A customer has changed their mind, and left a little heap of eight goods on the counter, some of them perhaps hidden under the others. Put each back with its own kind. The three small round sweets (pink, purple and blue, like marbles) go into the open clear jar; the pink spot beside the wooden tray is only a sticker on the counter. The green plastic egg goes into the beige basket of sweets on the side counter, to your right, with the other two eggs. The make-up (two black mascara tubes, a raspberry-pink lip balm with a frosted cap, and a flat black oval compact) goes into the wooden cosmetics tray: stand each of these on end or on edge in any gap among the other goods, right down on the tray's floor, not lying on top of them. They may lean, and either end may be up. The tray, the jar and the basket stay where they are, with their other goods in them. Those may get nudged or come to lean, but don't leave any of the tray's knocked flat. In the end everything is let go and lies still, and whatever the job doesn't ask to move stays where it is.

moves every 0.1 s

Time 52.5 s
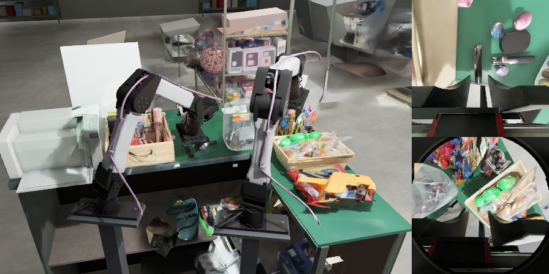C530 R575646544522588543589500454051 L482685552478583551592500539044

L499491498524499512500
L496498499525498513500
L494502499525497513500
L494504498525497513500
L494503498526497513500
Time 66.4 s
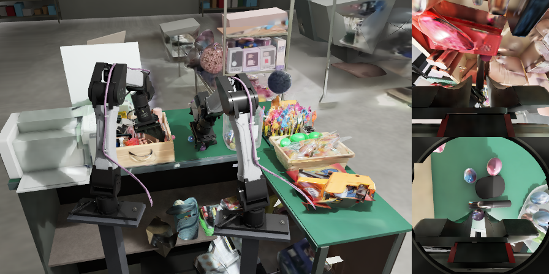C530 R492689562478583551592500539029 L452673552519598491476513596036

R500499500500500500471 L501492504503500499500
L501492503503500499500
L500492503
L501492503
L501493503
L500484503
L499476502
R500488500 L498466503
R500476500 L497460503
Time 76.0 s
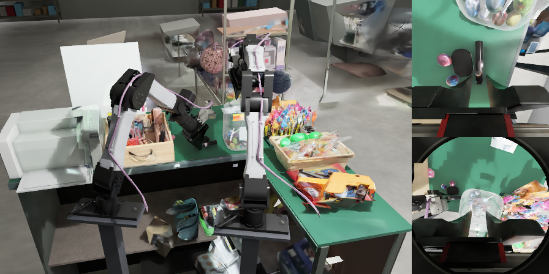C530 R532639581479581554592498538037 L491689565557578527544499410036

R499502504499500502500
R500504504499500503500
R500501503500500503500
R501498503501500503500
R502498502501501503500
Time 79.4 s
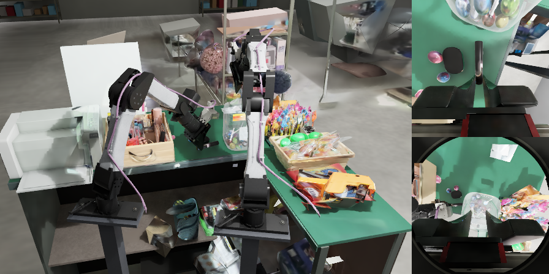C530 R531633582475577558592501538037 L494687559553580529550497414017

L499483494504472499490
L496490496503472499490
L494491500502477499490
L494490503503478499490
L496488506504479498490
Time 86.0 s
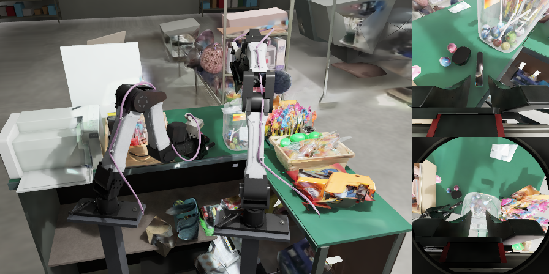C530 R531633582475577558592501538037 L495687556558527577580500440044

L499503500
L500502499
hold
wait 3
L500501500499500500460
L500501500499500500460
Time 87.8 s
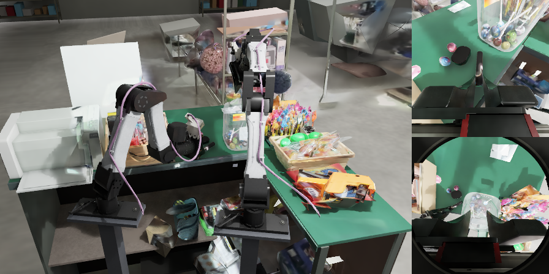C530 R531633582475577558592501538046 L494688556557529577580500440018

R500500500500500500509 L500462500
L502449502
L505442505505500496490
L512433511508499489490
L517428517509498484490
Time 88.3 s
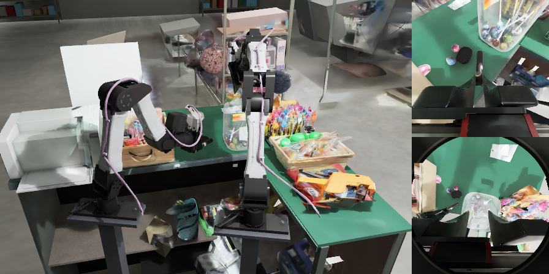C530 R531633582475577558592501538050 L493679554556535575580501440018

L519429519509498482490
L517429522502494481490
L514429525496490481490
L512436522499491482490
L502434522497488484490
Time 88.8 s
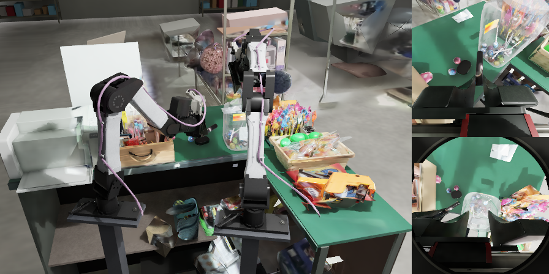C530 R531633582475577558592501538050 L497667558554536576583488446018

L490440519491486489490
R485500501502501499500 L483435519491485490490
R471500502503503499500 L483427518495485489490
R463502500502504499500 L484431515497487490490
R456508499500505500500 L480437512496488492490
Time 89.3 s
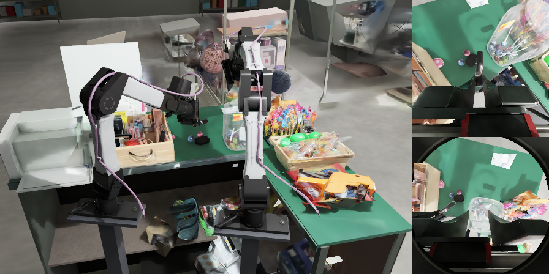C530 R523631584476573563592498538050 L488658560541556573591480464018

R458515501498506500500 L474440510495488494490
R464518501497506500500 L474441510497489494490
R466524503496506500500 L473440509498491493490
R468530504495506500500 L470443507497492493490
R469536505494505499500 L468447506496493494490
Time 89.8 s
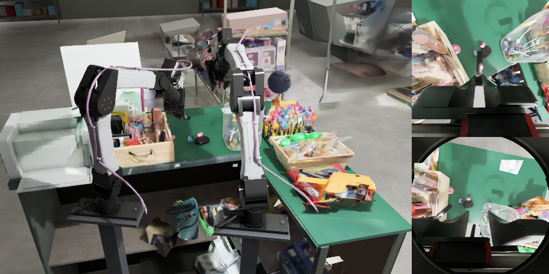C530 R508632584477572566593498536050 L473650559526572564596481482018

R470547506492505499500 L469452505496493494490
R471559509491506499500 L470457503496494495490
R475566508489506498500 L473463503496494496490
R478572507487507498500 L475471503496494498490
R480571506487507498500 L476480503495493500490
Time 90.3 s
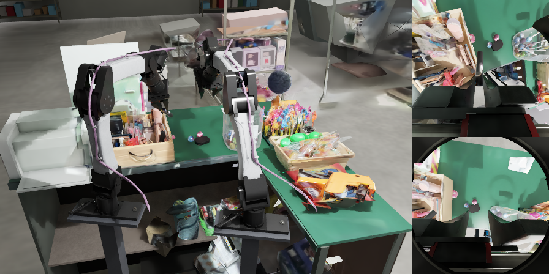C530 R497642587479574564595499532050 L457643556517583553598482496018

R483568506488507498500 L478487503495493501490
R484570504489507498500 L480491503495493502490
R484571504489507497500 L480492503495493503490
R486570501489507497500 L482492504495492503490
R489574500489506497500 L483496503493492504490
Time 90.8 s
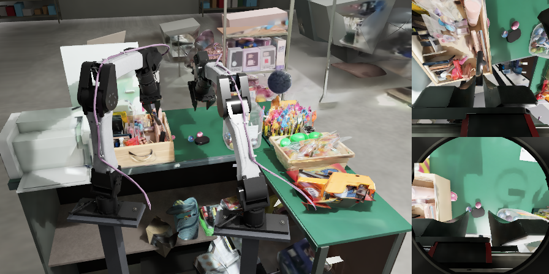C530 R491658590483578560596501526050 L448647552508593536599490506018

R493574499490506497500 L485499503491491506490
R497564497491505497500 L489497506495492504490
R499552494491503497500 L495499507494491503490
R498540494493502497500 L499501503490490502490
R498533495494502497500 L506506502488490501490
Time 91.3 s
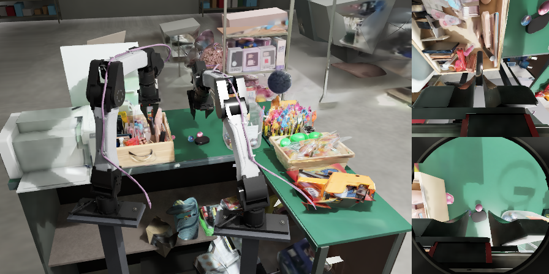C530 R490667591485580558597501523050 L445652547498599513599500514018

R498533495494502497500 L510510503489491500490
R498533494494501497500 L512507504492492499490
R498533494494501497500 L511503504496494498490
R498530494494501498500 L511501504499495497490
R499520496496501499500 L510500503501496497490
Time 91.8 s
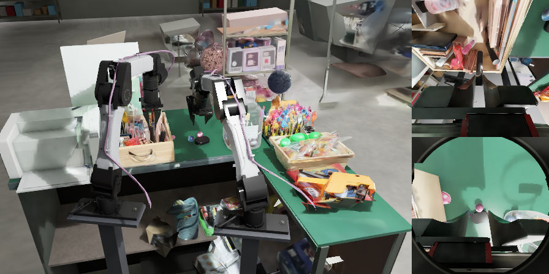C530 R490675589488583554598500522050 L446658546494600497598506521018

R500508499 L509500503501497497490
L509502501500498498490
R500497501 L509505500
R500498500 L508506499499498498490
L507505498499498498490
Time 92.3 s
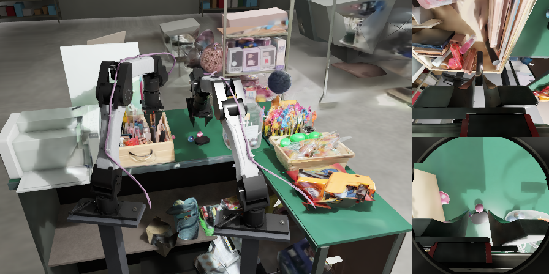C530 R490676589488583554598500521050 L447660545495600494597507522018

R500498500 L507503500
R500498500 L507501502
R500498500 L507499503
R500497500 L507499503502498498490
R500497500 L507499503
R500497500 L507499503
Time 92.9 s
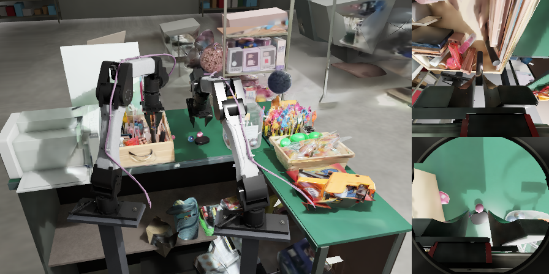C530 R490676589488584554598500521050 L447661544495600493597506523018

R500497500 L506499503
R500497500 L503499502
R500497501 L501499502
R500497501 L501499501
R500496501 L500498501
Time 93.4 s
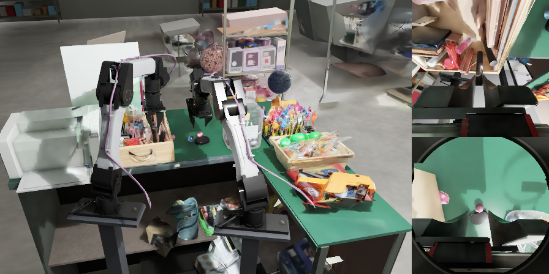C530 R490677589488584554598500521050 L449661545496600494597505524018

R500497501
R500497501
R500497501
R500497501
R500497501
R500497501
R500497501
R500497501
R500497501
R500497501
R500497501
R500497501
R500497501
R500497501
R500497501
R500497501
R500497501
R500501501500496500500 L501506495
R500506500500493500500 L503511490
R500510500500490499500 L502519488
R500515499500488499500 L500521488
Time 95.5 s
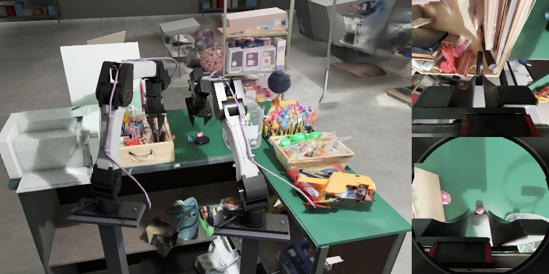C530 R488676590485582555596500527050 L450665544497600495597504523018

R502520496498488499500 L499519491
R504525493496488499500 L499517491
R505527494497491499500 L499512492
R505530494497494499500 L499507492
R505532492495497499500 L499505493
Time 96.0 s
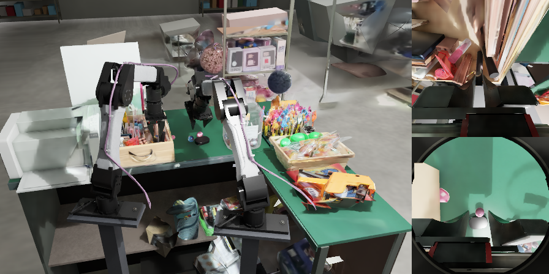C530 R488680591479581554593499537050 L449670544497600495597504523018

R505529492495498499500 L499504493
R505526494496499499500 L499504493
R506529493495499499500 L499503493
R506530492495499499500 L499503493
R506532492495499499500 L499502493
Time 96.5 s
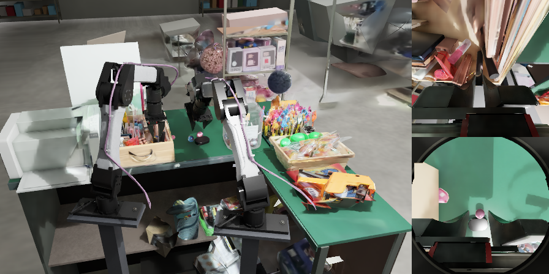C530 R488682591478581555592499538050 L449671544497600495597505523018

R506534491494499499500 L499502493
R506531492494500499500 L500501494
R506529492494500499500 L500500496
R507529492494500499500
R507529492494500499500
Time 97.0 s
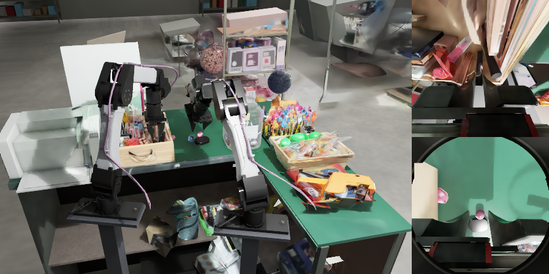C530 R488682591478580555592499538050 L449671542496600494597505524018

R507530492494500499500
R506529491494500498500
R505526492495500498500
R503520495496499499500
R502513497
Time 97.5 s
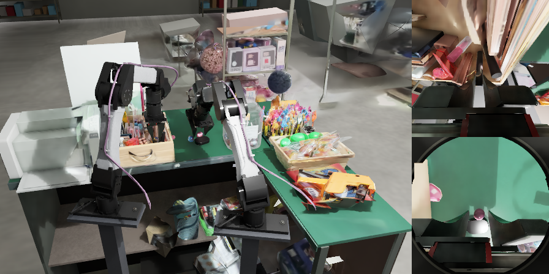C530 R489689589479583552592500538050 L449671542496600494597505524018

R501506499
hold
hold
hold
R499500500500500500460 L500502501
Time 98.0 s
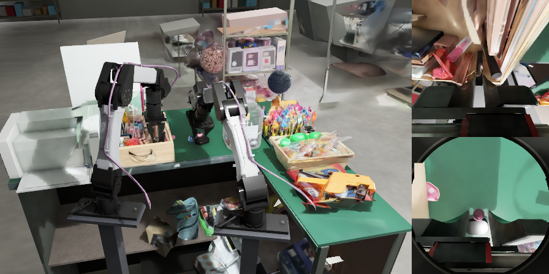C530 R489690589478583551592500539042 L449671542496600494597505524018

R499500500500500500460 L500503501
R499500500500500500466 L500503500500501500514
R499500500500500500471 L500503500499501500514
R499500500500500500471 L500503500499501500512
R499500500500500500471 L500502500
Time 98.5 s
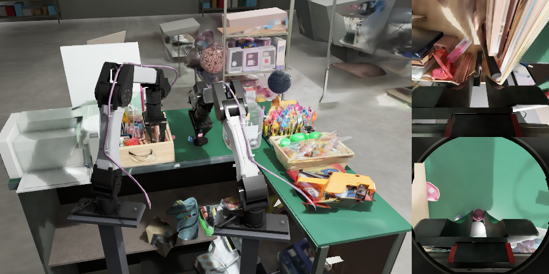C530 R489690589478583551592500539029 L449671542497600495597505524030

L500502500
L500502500
L500502500
L500502500
L500502500
L500502500
R500488500 L500492501
R500477500 L499481502
R500457501 L500469506
R499437506503501501490 L501464511
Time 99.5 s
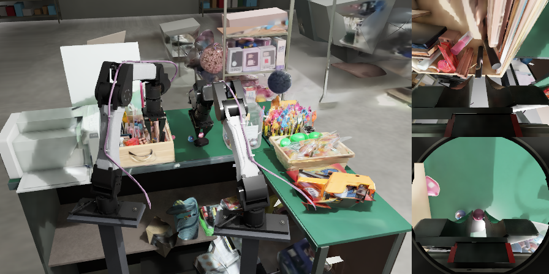C530 R490687586480587545592501539029 L449664541496600493597506523030

R499427510508501502490 L505469513507502498469
R501427510511501502490 L509476515510505497469
R504433504511501501490 L511481512511506497487
R508425502513502501490 L513481512513508496500
R511416501516503501490 L513480513515509495500
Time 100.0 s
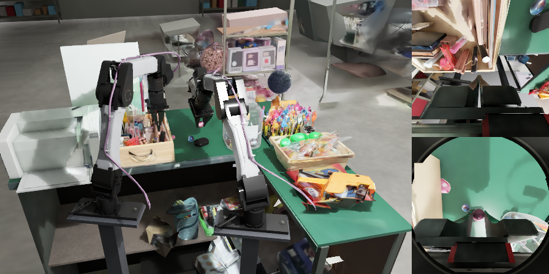C530 R490673586479585548592501539029 L453659546499600502599500517000

R510427502514502502490 L508480509513507496500
R514431499513503501490 L507481507512507497500
R514451498509503500490 L504486504509505498500
R518450494509503499490 L506488505510507497540
R521443490510503499490 L508487505512508497540
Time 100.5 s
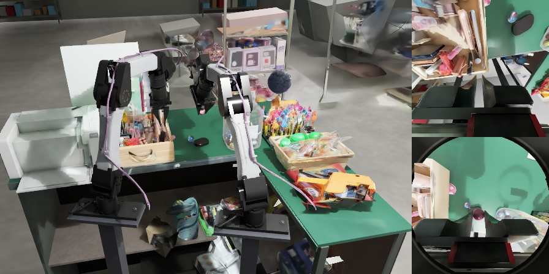C530 R492659586479580556593499537029 L457655550505599515599494508026

R525435486511503499490 L510486505513510497540
R521442490510502499490 L507488502510507498530
R524446489509502500490 L507489503510508498523
R527450487507501500490 L508490505511509497509
R532446484507500500490 L511488506512511497500
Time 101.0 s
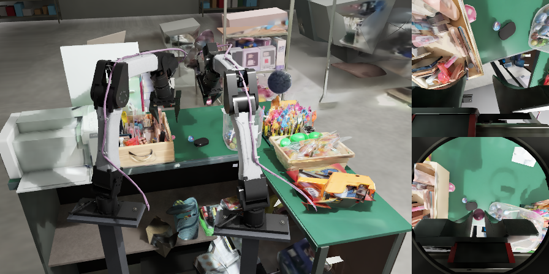C530 R500646582481578560594496535029 L462653553511595528599490496068

R524451488508500500490 L507489502509508498500
R525451489509499502490 L509491503508509498500
R529454487508498502490 L511493505509511497500
R537454485506497502490 L515493508510513497500
R528460487506498502490 L510493503507510498500
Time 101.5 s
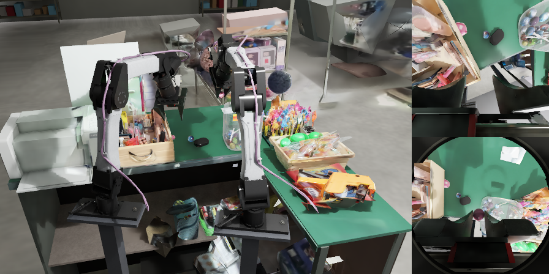C530 R513637579481577561594497534029 L467652557518591537598488482068

R527469491507497502490 L511495505507511498500
R530474493507496502490 L513499509507513497500
R537479491506496502490 L517502511508515497500
R537492496502497501490 L519506511508516497500
R529504500498496500490 L520511511508516498500
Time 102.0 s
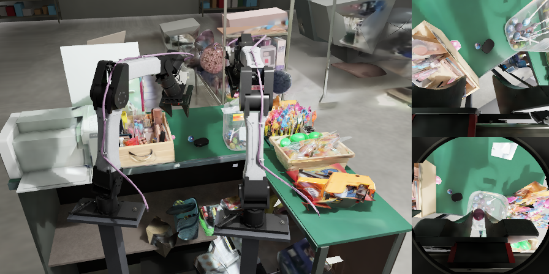C530 R527637578479576561594498534029 L473651563529585545593486465068

R520514503495495500490 L520514511507515498500
R512525510494495499490 L520518512507515499500
R507531512493497498490 L521521512507515499500
R503530512493498497490 L521523512507515499500
R501526509496498498490 L524527514507517499500
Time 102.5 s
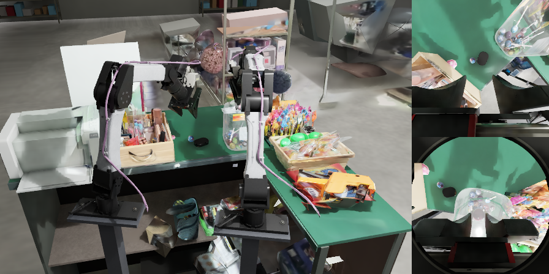C530 R531653581478584549593503537029 L482655570541576550584489447068

R500523507499499497490 L526530516507519499500
R500513504 L521527510504517500500
R501508499 L520529508504517501500
R500501498 L521526509506517500500
R499497499 L521526509507516499500
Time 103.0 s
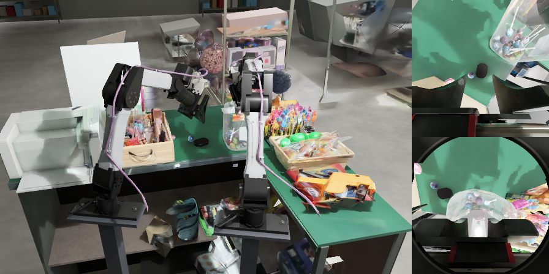C530 R532659582478585548593502537029 L491664578553570549572494431068

R499497499 L514522503503512500500
R499497499 L509521501502510501500
R499496499 L508519502502508500500
R499496499 L507519502502507500500
R498495499 L505521500501506501500
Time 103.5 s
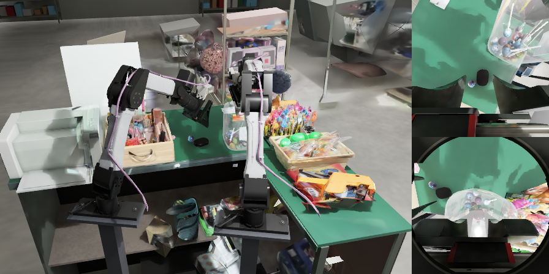C530 R532659582479586548593502537029 L495669580558567547564498423068

R498494500 L504519499500506501500
R499494500 L504517499500505500500
R500493500 L504516500500505500500
R500494500 L504516500500505500500
R500494500 L503516500500504500500
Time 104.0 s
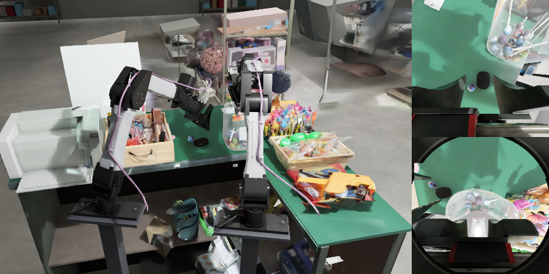C530 R532660582480586547593501538029 L497673581560566545560500420068

R500494500 L502513500500503500500
R500494500 L500510498
R500494500 L500509498
R500495500 L500509498
R500497500 L500509498
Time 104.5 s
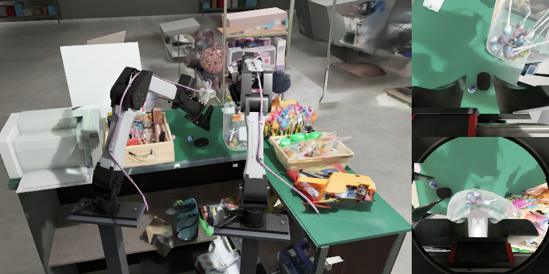C530 R532658582480585548593501538029 L497673581561565545559500419068

L500509498
L499508498
L499505498
hold
hold
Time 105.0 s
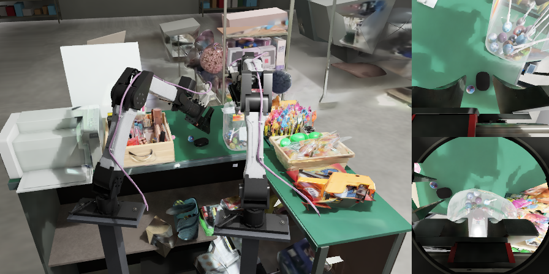C530 R532658582480585548593501538029 L497676580561566543558499419068

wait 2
R500500500500500500514 L500504497500503501500
R500500500500500500508 L501509494499506502500
R500500500500500500506 L502514491498508502500
L502517489498510503500
L501524490498507502500
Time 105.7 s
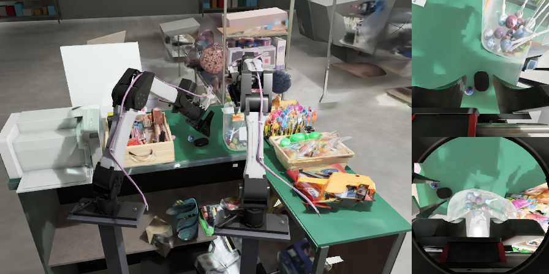C530 R532658582480585548593501538037 L498679578563567538552500415068

L501529494499505501500
R500488500 L501529496
R500476500 L500527496
R500462504503500501500 L500515498
R500464508505500501500 L500506499
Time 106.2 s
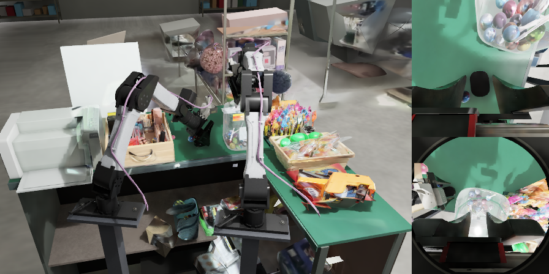C530 R532647581480584550593500538037 L498689577564568536549499413068

R500476507503500502500 L500502499
R500495505 L500502499
R500502506499500503500 L500502499
R500507505499500504500 L500502499
R500505506500500504500
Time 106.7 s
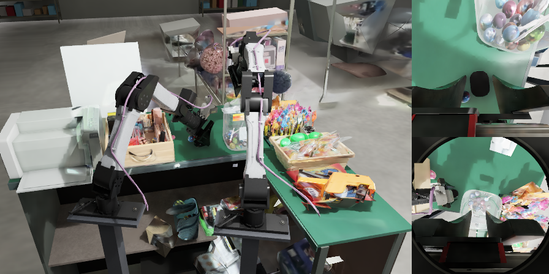C530 R531637581479581555592498538037 L498689577564568536549499413068

R501503505501500504500
R501501504501500504500
R501499503501500504500
R501497501501500504500
R502494502502501504500
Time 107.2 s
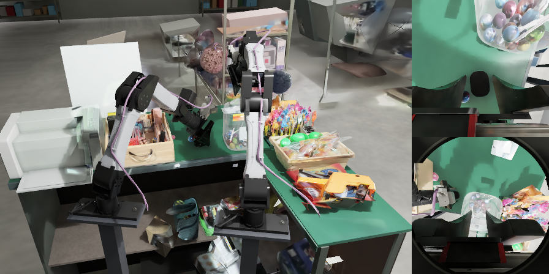C530 R530636582477579557592499540037 L498689577564568536549499413068

R503492502502501504500
R504492501502501503500
R504493501502502503500
R505493501502502503500
R505494501502502503500
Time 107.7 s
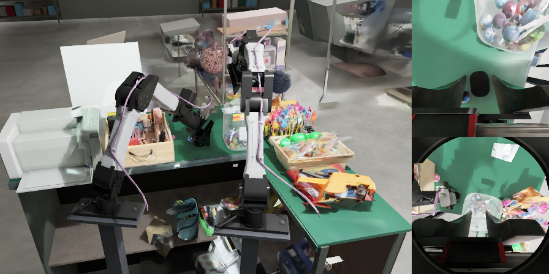C530 R530635583476578558592499540037 L498689577564568536549499413068

R505496501501502503500
R505499500500502503500
R504501500
hold
hold
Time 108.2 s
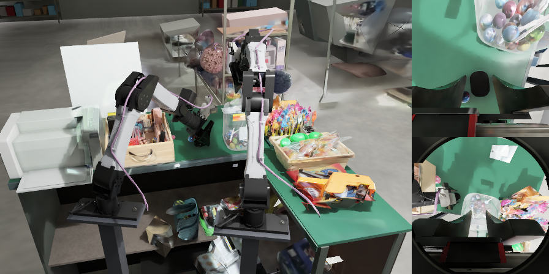C530 R531634583475577559592501538037 L498689577564568536549499413068

hold
hold
hold
L500501500499500501460
L500501499499500501460
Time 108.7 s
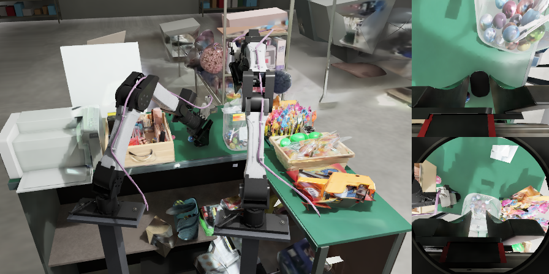C530 R531634583474577559592501538037 L498689577564568536549500413049

L500501499499500500460
L500501500499499500460
L500501499499499500460
L500501499499499500460
L499489498
L497478497
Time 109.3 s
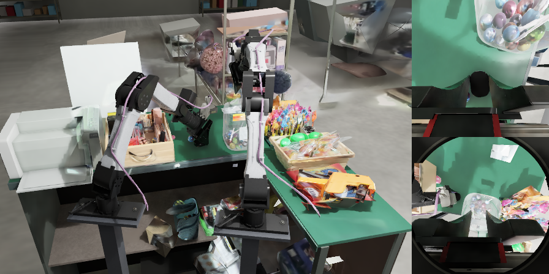C530 R531634583474577559592501538037 L498689577564568535549499413047

L500474487500495500490
L504470479501490499490
L507471476502486499490
L509470478504483498490
L506475486505480498490
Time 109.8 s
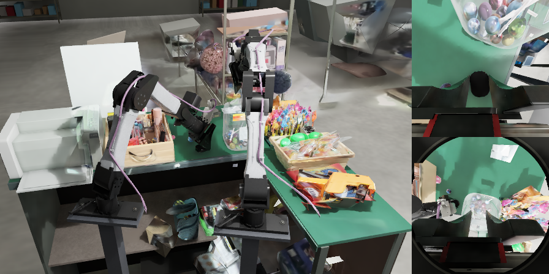C530 R531634583474577559592501538037 L500689565559572537555497417047

L502478492505480498490
L500479498505482498490
L498482500505483498490
L498484501504485498490
L498486500504486498490
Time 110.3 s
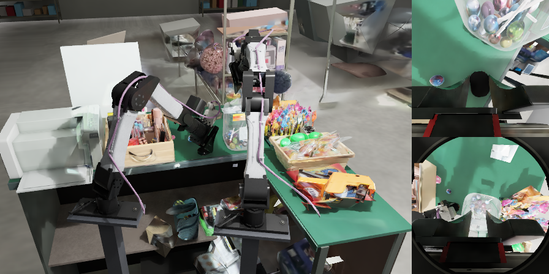C530 R531634583474577559592501538037 L501689562553570548568499427047

L498487500503488498490
L498490501503491498490
L498493501502493499490
L498494501502495499490
L498495501501496499490
